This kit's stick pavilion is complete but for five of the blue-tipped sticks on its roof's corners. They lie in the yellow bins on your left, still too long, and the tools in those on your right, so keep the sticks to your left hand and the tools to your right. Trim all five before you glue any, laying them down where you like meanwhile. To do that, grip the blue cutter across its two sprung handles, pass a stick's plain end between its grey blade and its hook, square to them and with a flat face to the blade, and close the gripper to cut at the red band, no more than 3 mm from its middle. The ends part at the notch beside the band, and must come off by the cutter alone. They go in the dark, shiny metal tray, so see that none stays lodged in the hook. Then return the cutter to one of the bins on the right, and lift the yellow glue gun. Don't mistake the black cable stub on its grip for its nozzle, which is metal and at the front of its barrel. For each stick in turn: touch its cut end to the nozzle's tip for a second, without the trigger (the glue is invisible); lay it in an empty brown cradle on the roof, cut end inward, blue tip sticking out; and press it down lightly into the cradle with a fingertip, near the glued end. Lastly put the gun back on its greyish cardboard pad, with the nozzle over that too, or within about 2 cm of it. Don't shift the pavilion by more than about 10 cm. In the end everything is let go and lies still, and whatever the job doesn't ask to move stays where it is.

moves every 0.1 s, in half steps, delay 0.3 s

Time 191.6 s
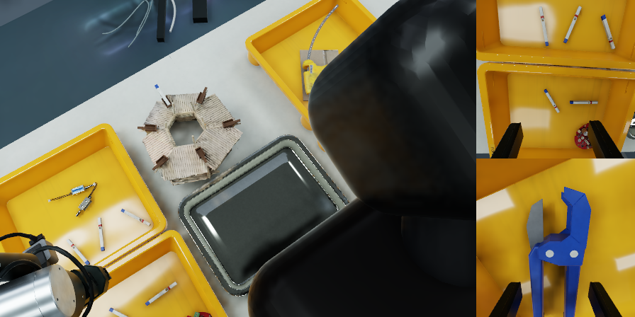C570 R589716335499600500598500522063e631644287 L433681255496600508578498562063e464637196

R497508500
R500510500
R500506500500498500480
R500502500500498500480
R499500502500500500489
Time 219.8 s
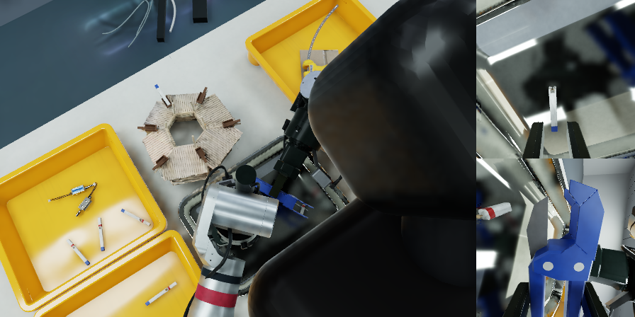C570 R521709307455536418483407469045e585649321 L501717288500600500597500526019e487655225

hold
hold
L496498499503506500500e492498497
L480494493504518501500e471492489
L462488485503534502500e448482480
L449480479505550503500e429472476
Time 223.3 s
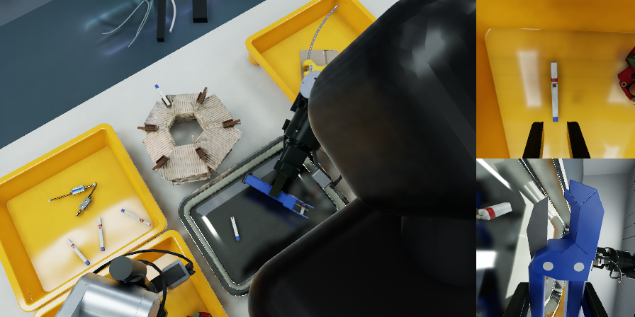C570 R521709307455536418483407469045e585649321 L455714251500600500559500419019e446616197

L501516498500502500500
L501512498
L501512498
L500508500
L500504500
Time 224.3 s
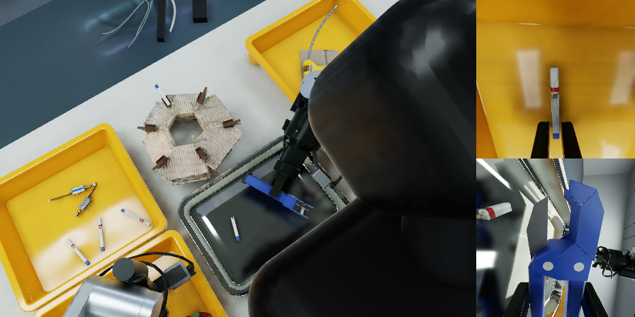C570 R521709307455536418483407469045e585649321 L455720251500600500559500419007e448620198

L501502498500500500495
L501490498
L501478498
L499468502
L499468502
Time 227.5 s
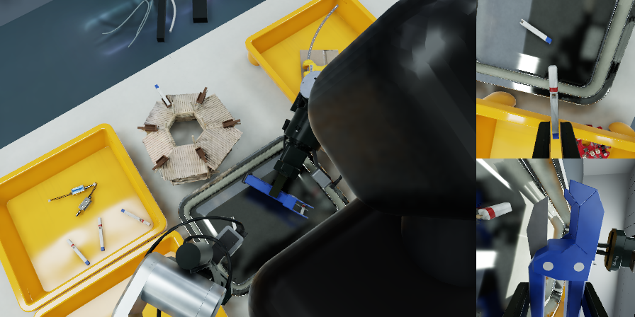C570 R521709307455536418483407469045e585649321 L489700266512598514578500438006e457631197

hold
hold
L513512506501496498495e510510503
L545538522503488495495e537538514
L592562543506482492495e569566531
L634568556507482490495e591578547
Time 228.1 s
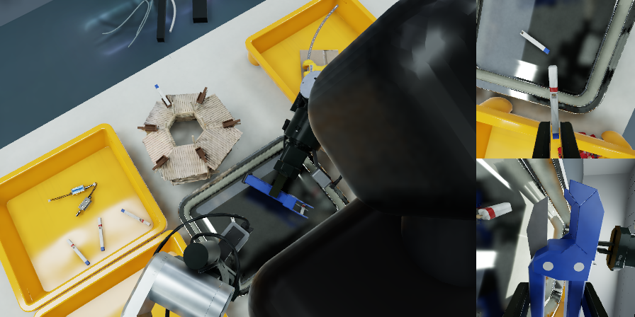C570 R521709307455536418483407469045e585649321 L492700267512598516580500440006e461635198

L655554561510488490495e600570553
L646532557513494492495e590552549
L600514539511498495495e559530534
L543504516e524512515
L508500503
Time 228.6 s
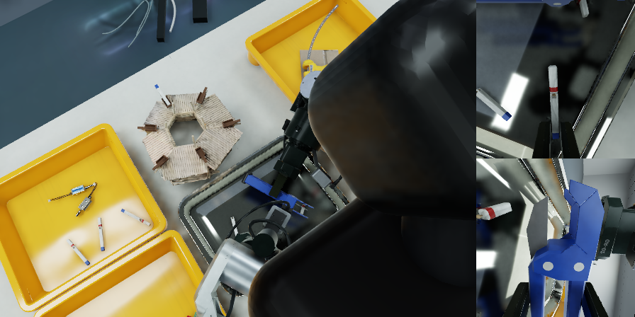C570 R521709307455536418483407469045e585649321 L519714279515596525588498452006e478649206

hold
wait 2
L511496520e509508521
L527486556502504501495e524518556
L533480565e527518566
L519488535e515508535
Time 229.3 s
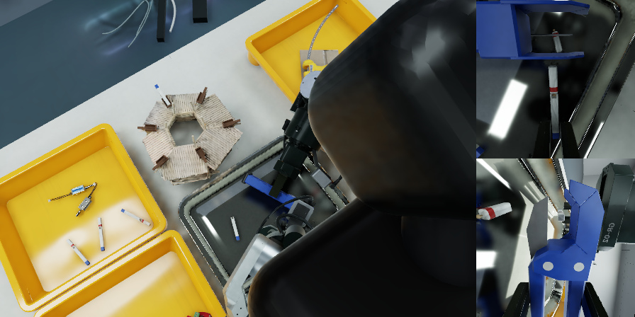C570 R521709307455536418483407469045e585649321 L528715283516595528588499453006e485653210

L505498506
hold
hold
hold
R500500500500500500460
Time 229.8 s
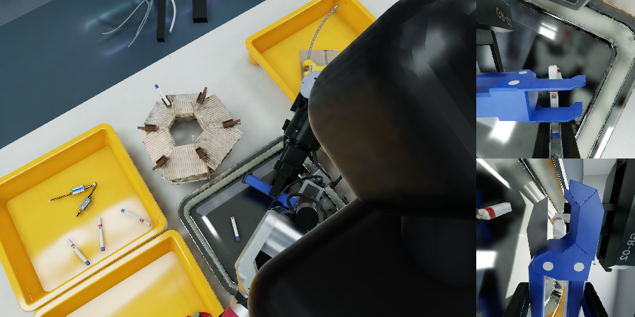C570 R521709307455536418483407469045e585649321 L533712292516595528587500451006e489655219

R500500500500500500460
R500500500500500500468
R502502501501500498473
R502502501501500498473
R502502501500500500473
R502502501500500500517
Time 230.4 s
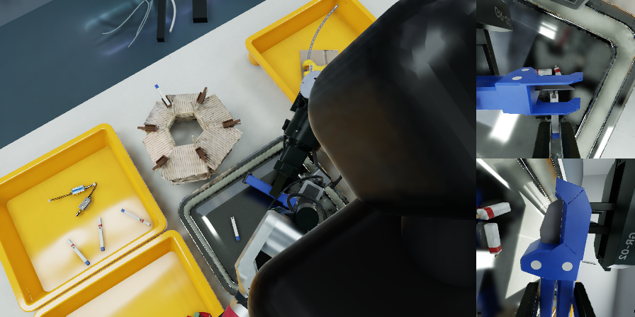C570 R521709307455535418483406469028e585649321 L533712292516595528587500451006e489655219

R502500501500500500517
R499500502500500500513
hold
hold
hold
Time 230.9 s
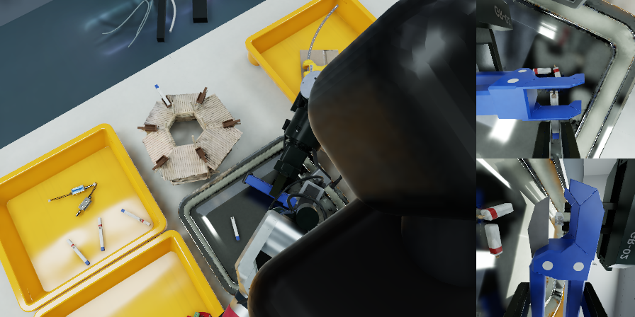C570 R522710307455536418483407469044e585648321 L533712292516595528587499451006e489655219

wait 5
L490504486e492496484
L476508458e479488453
L470508449e478484445
L482504470e488490469
L495502494
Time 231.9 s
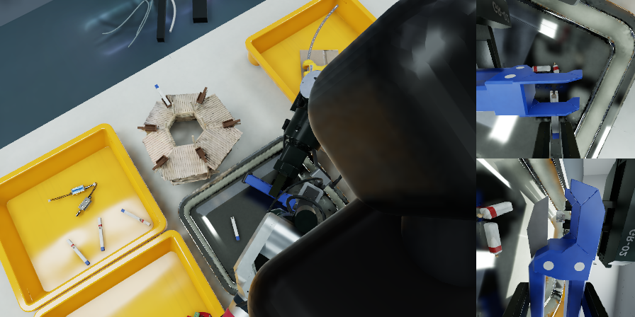C570 R521710307455536418483407469045e585648321 L532712290517594528587499451006e488655217

hold
hold
hold
L478504507496492502495e499502504
L430510516485466507495e507506515
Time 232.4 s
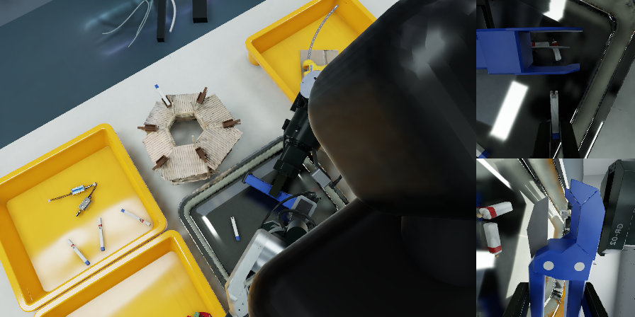C570 R521710307455536418483407469045e585648321 L529713285517594528587499451006e486653211

L381514523476438510495e519510525
L359512513467420509495e524512532
L368506490463414503495e525510535
L401500477470426498495e520508527
L445500478480454498495e514504515
L480500491491482499495e505502506
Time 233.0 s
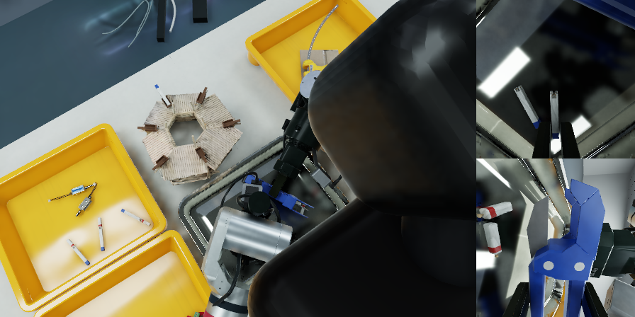C570 R521710307455536418483407469045e585648321 L504716286501599511600499498006e489655216

hold
hold
hold
hold
L502506501
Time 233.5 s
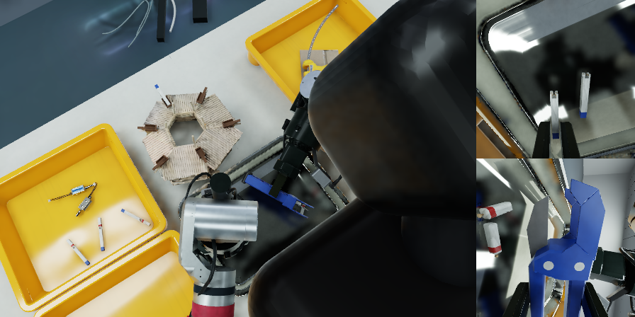C570 R521710307455536418483407469045e585648321 L494716283500600499597500526006e492656219

L502514501
L500516500
L501512498e470494498
L501510498e464494499
L497508500
L500506500
L501504498
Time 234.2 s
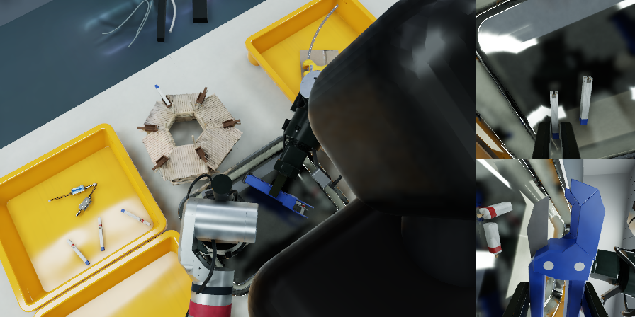C570 R521710307455536418483407469045e585648321 L494719283501600499596500527006e489655220

L501502498500500500515e483496500
L501502498500500500515e483496500
L497502500502502501511
hold
hold
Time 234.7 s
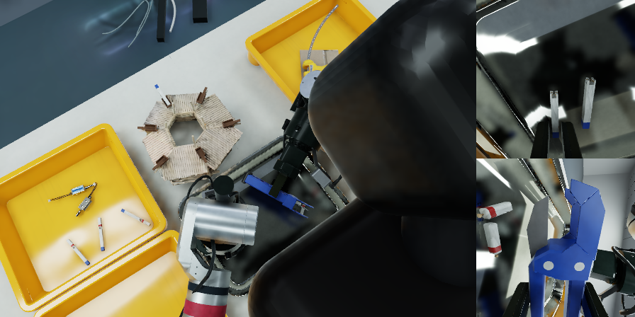C570 R521710307455536418483407469045e585648321 L494720283501600499596500527014e486655220

hold
hold
L502488501
L502474501
L499470502
L497478500e479494505
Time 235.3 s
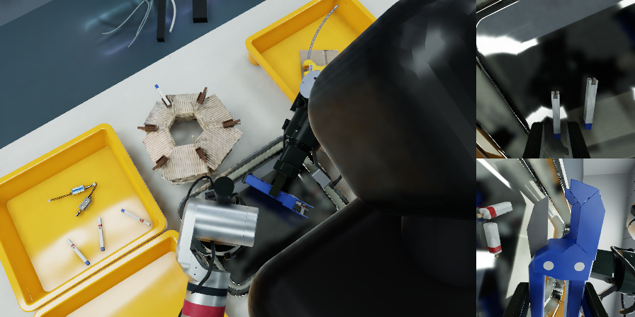C570 R521710307455536418483407469045e585648321 L494720283500600500597500526019e485655220

L496490502e479496505
hold
hold
hold
hold
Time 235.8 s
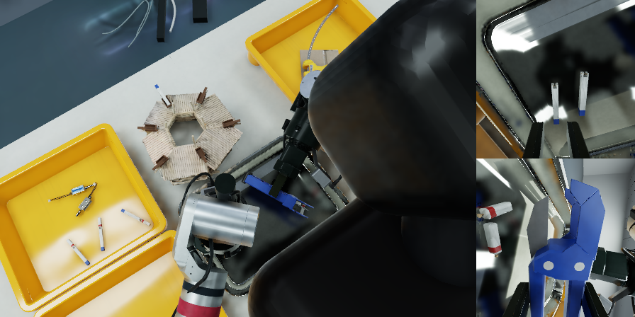C570 R521710307455536418483407469045e585648321 L494715283500600500597500526019e481653220

L493484500e474492502
L477446494503500500500e419470504
L465418480e381448502
L470430474499502502500e403448502
L486468485e458474504
L497494498
hold
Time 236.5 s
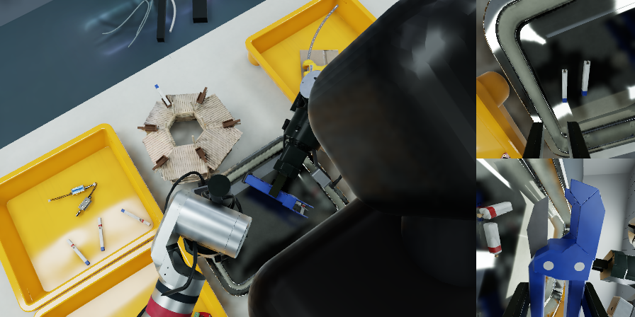C570 R521710307455536418483407469045e585648321 L490704280501600500596499527019e468648220

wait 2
L499500502e500500500
L495500504502496501500e499500502
L491500509502490501500e500500503
L486500512502482504500e501502506
L483500517502476504500e503502507
L481500521503472502500e504502508
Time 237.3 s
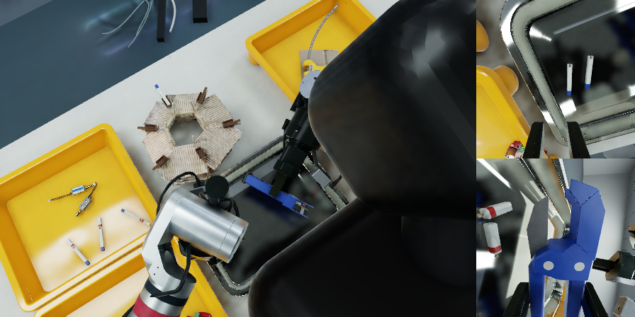C570 R521710307455536418483407469045e585648321 L488701279501600500596499528019e463645221

L475500524505468503500e504502508
L472500526505462503500e503502510
L468500529505458503500e504504512
L466500530506454502500e504504512
L465498532506450502500e504504512
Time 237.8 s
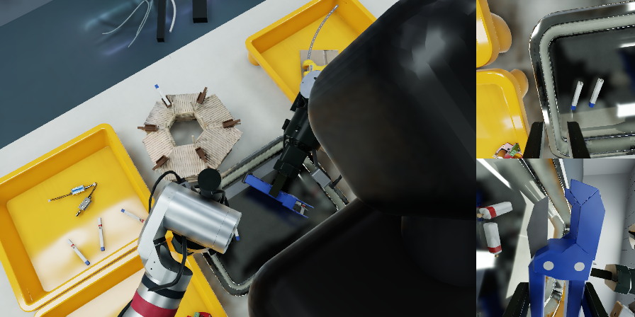C570 R521710307455536418483407469045e585648321 L484702284497600502586501552019e463646223

L461498531508448503500e505504513
L459498530508446503500e505504513
L458500529507442500500e504504515
L456498530509438501500e506504516
L455498529509436501500e506504516
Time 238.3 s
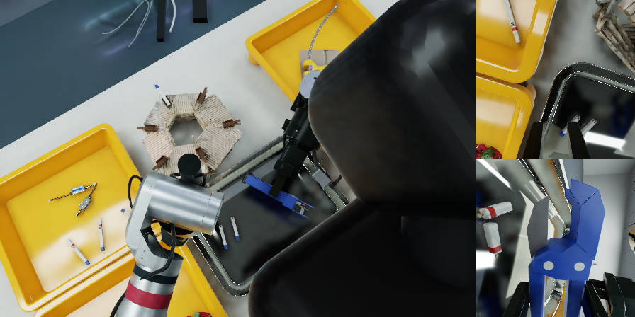C570 R521710307455536418483407469045e585648321 L474702291493600505554499584019e464646226

L456498528508436499500e506504516
L454498524510434497500e506502516
L455500522511432498500e506504516
L456502520510430497500e507504517
L457502519508430496500e508502520
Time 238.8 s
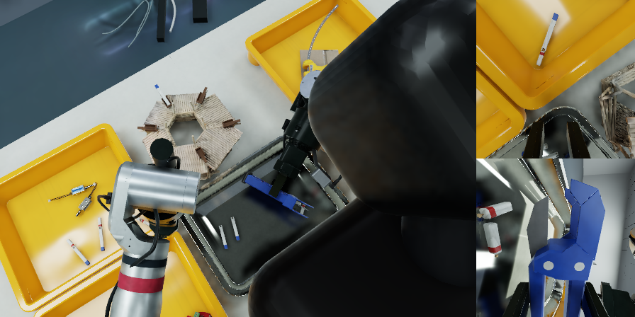C570 R521710307455536418483407469045e585648321 L463702298489599507498492600019e466647230

L457502516510430497500e506502519
L459502513510430497500e507502517
L461504509509430494500e507502517
L464506509507430493500e507502517
L467508506507430493500e509502519
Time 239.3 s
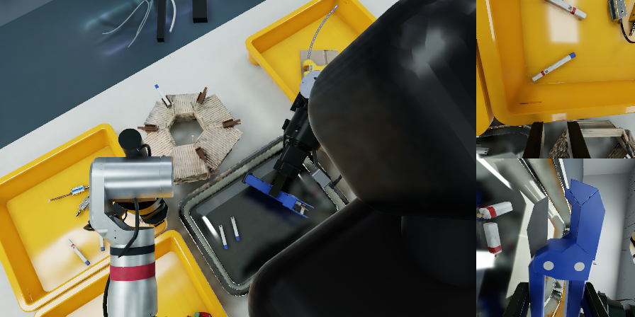C570 R521710307455536418483407469045e585648321 L451702302486599508437485577019e467648234

L470508504507432493500e508502516
L473510500506434495500e507502515
L476510500505436493500e507500517
L478512499506436492500e507500517
L480512498506438492500e507500515
